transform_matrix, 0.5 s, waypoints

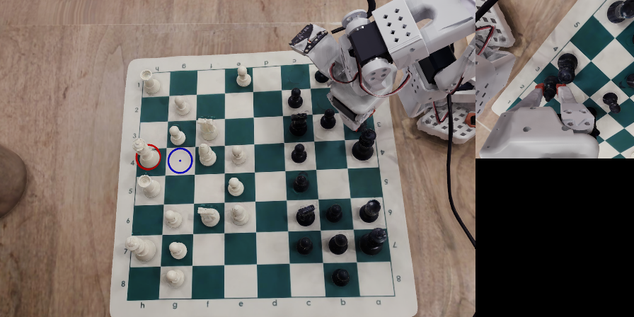R 99 22 38, -12 -5 -99, 76 64 -12, 15. Camera 201 262 558, 8 -35 -93, -100 3 -10
matrix: -0.643 0.757 -0.118 0.099 0.765 0.643 -0.047 0.022 0.040 -0.121 -0.992 0.038; gripper: 0.015

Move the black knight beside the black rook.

matrix: -0.636 0.761 -0.127 0.094 0.771 0.635 -0.047 0.019 0.045 -0.128 -0.991 0.033; gripper: 0.030
